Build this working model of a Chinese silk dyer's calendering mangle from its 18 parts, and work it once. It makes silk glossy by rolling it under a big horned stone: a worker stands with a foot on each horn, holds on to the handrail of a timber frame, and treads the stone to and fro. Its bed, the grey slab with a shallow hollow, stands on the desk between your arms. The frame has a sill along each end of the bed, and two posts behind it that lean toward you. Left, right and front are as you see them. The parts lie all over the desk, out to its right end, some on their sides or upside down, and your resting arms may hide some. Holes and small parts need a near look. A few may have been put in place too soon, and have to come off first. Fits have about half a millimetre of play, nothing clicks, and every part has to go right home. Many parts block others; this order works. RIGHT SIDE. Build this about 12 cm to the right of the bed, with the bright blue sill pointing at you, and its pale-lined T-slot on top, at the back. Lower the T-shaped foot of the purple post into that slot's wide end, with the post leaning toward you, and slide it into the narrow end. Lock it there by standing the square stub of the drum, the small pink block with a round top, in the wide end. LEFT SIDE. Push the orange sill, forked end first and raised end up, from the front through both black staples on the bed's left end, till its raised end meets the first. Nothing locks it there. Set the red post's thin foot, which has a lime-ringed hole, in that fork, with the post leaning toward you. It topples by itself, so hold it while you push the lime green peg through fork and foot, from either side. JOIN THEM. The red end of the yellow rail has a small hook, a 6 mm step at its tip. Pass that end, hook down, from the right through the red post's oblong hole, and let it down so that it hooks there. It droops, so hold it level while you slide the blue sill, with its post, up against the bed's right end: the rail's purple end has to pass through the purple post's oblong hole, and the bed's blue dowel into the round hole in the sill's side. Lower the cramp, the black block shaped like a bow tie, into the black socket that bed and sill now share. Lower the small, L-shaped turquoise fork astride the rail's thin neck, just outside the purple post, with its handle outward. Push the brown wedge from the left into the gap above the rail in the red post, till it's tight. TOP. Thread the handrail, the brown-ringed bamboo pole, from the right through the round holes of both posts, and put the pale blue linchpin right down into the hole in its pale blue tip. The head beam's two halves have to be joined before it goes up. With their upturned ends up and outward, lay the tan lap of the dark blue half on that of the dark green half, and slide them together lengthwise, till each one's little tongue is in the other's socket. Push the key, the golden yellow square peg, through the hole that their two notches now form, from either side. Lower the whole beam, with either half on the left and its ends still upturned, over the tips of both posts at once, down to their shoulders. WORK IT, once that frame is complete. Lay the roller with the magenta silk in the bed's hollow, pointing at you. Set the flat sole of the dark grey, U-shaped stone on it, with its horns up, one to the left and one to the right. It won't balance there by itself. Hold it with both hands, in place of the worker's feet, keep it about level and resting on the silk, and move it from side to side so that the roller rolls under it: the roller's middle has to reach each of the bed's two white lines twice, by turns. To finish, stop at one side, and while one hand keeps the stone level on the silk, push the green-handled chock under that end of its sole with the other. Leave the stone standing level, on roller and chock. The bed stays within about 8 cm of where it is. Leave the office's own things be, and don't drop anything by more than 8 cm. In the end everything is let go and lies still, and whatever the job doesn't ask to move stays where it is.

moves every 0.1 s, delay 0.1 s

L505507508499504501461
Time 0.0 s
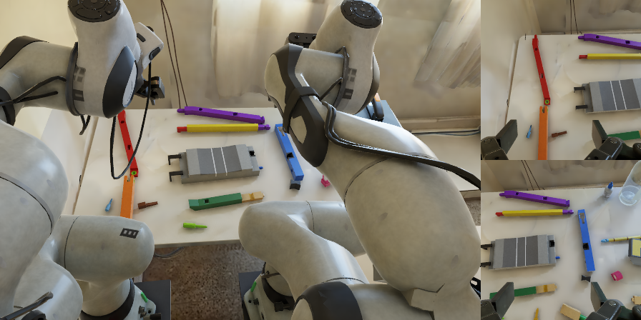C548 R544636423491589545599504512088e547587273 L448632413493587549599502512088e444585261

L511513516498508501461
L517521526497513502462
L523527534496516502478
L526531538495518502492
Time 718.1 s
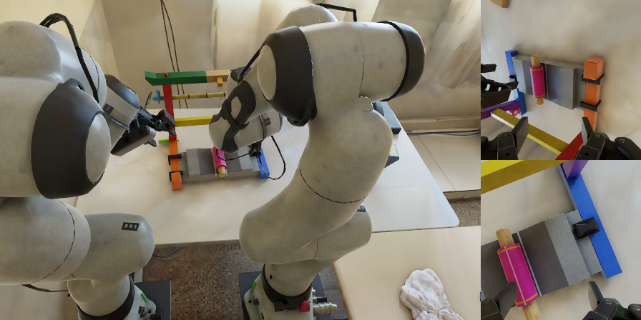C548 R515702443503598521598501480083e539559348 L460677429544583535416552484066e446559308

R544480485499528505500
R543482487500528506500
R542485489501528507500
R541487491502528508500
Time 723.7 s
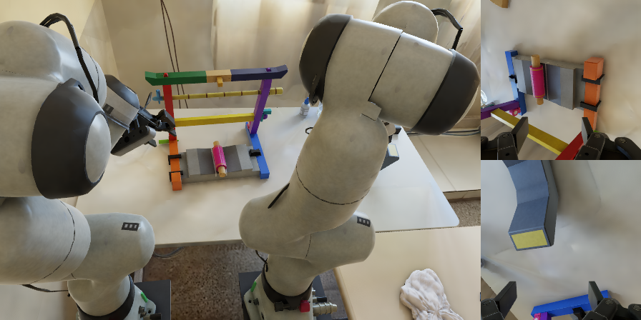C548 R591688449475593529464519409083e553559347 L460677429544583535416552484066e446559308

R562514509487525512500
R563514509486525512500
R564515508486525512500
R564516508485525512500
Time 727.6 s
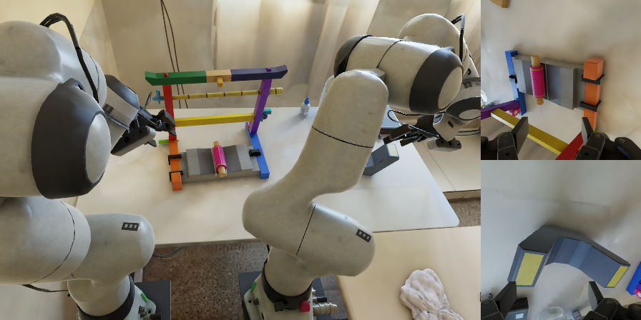C548 R640693452456586526412465469083e575580382 L460677429544583535416552484066e446559308

R498500497
R499501498
hold
hold
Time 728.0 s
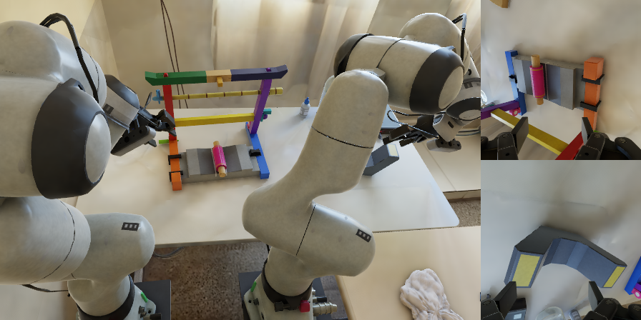C548 R639692451456586526412464469083e575580381 L460677429544583535416552484066e446559308

R501501501
R502501501
R505503501498503501500
R508504501497506502500
R514508500495513505500
R521511500493518507500
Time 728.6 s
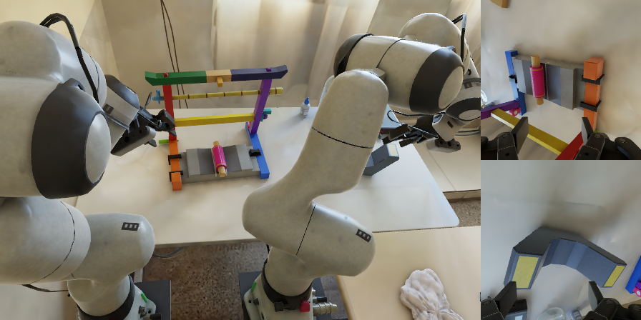C548 R639692451456586525411463473083e575580381 L460677429544583535416552484066e446559308

R526515500492521509500
R529518503492522510500
R524524508494520511500
R518529514495518510500
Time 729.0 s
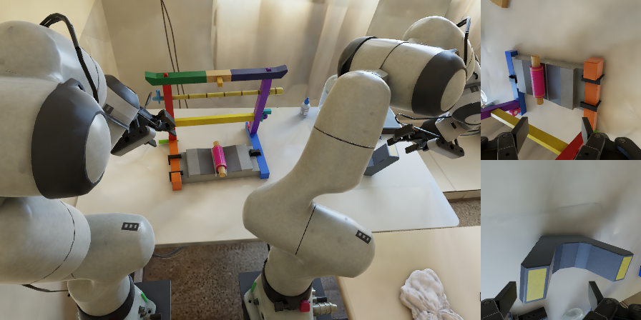C548 R644694448456586526411456495083e577581381 L460677429544583535416552484066e446559308

R509533517498512507500
R501532520500507505500
R498528520502503504500
R499524520502502502500
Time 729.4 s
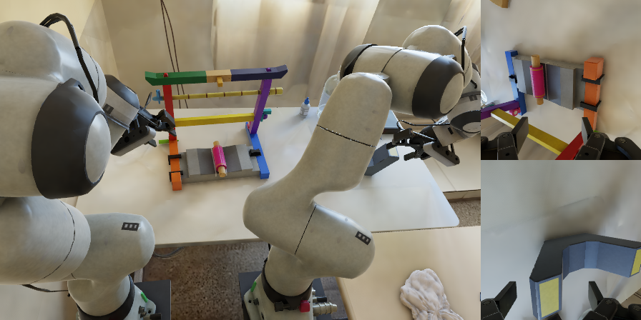C548 R644701449453584527413450506083e580586384 L460677429544583535416552484066e446559308

R501521519503502501500
R503519518503503501500
R503518517503503501500
R503517516503503501500
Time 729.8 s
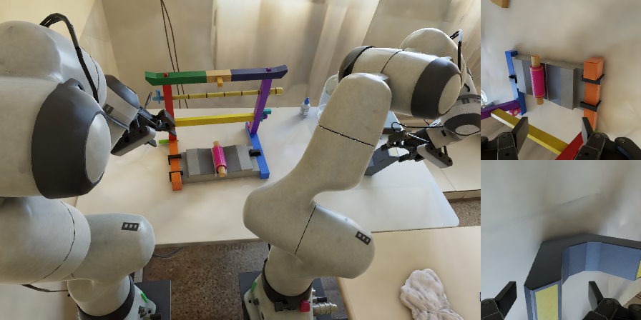C548 R642705451453584527414449507083e580588386 L460677429544583535416552484066e446559308

R502517516503502501500
R501518516503502500500
R502517515503502500500
R503515514503502500500
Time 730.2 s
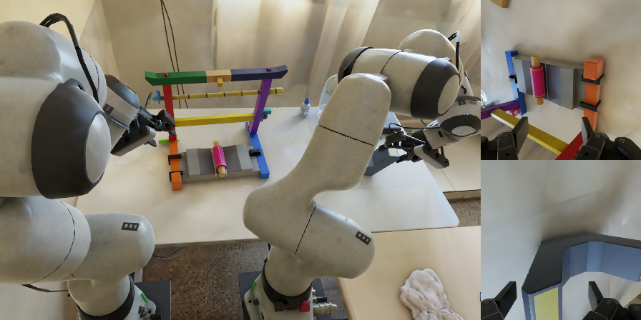C548 R642707452453584527414450507083e580588387 L460677429544583535416552484066e446559308

R504513512503502501500
R504511511503502501500
R505510511503503501500
R505509509502502501500
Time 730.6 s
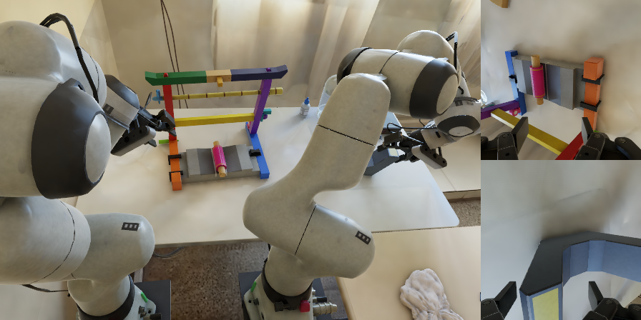C548 R641708453453584527414449507083e580589388 L460677429544583535416552484066e446559308

R505507507
R505503505
R504500502
R502498500
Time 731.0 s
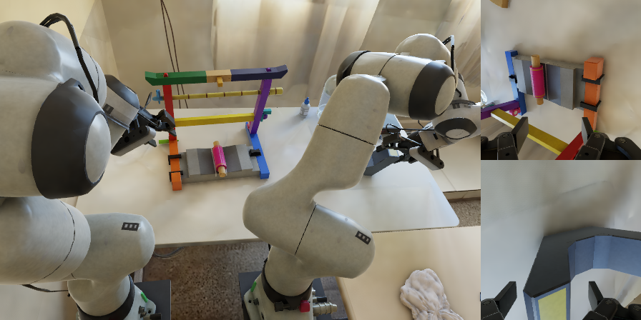C548 R642711455453583529414449508083e581591389 L460677429544583535416552484066e446559308

R501497498
R499497498
R498497498
R497498499
